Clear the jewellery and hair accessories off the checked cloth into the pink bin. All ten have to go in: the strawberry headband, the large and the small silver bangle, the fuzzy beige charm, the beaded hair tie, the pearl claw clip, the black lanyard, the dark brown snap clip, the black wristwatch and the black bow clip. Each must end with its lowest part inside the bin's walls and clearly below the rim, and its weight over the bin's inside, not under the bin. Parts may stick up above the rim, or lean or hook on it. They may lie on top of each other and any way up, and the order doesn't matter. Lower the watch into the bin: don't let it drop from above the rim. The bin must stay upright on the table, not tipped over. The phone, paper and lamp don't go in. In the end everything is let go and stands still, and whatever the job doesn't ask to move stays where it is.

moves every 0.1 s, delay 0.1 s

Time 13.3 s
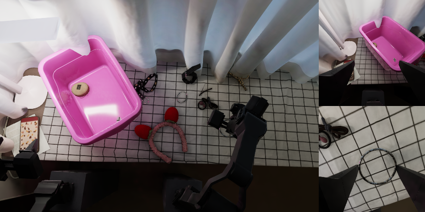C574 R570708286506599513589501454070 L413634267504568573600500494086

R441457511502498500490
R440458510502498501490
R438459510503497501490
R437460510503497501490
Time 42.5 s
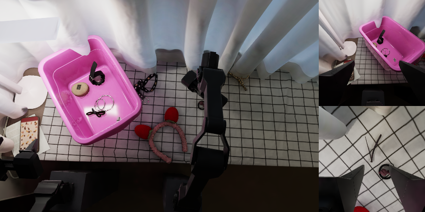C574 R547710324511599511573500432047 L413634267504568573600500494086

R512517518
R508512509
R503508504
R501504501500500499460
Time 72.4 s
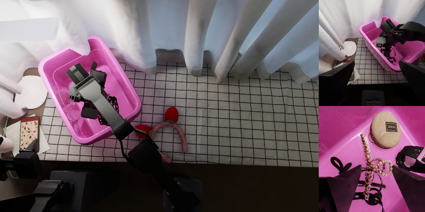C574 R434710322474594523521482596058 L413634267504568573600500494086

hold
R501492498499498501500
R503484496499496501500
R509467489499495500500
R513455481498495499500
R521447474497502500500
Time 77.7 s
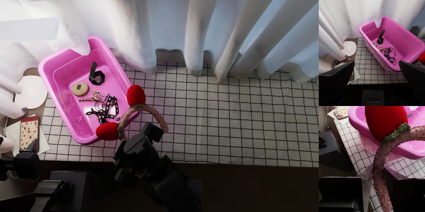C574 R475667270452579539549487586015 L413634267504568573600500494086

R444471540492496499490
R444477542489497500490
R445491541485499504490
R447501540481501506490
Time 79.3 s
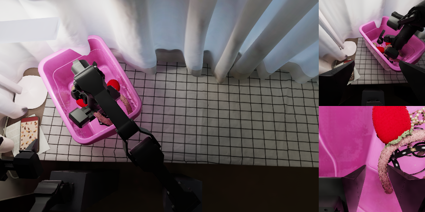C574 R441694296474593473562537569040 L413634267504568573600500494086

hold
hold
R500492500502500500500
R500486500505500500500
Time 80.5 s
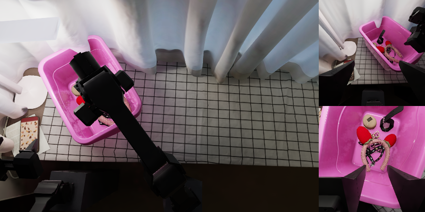C574 R459664304477595520570502571040 L413634267504568573600500494086

R520480507510503500500
R513486505506502500500
R506495503
R502498501
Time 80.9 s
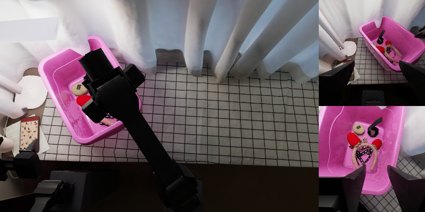C574 R466656307478592532573494568040 L413634267504568573600500494086

hold
hold
hold
hold
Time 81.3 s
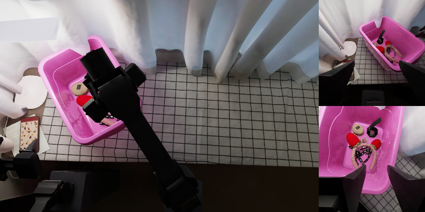C574 R467656307478592533573494568040 L413634267504568573600500494086

hold
hold
hold
hold
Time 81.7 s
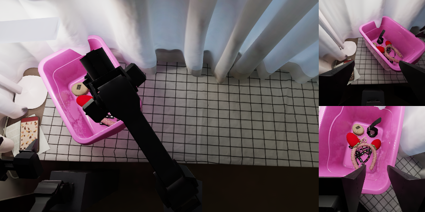C574 R467656307478592533573494568040 L413634267504568573600500494086

hold
hold
hold
hold
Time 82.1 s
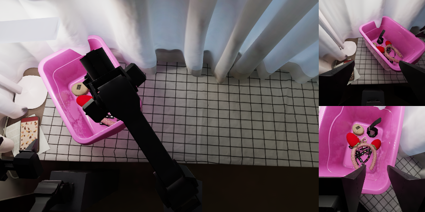C574 R467656307478592533573494568040 L413634267504568573600500494086

done
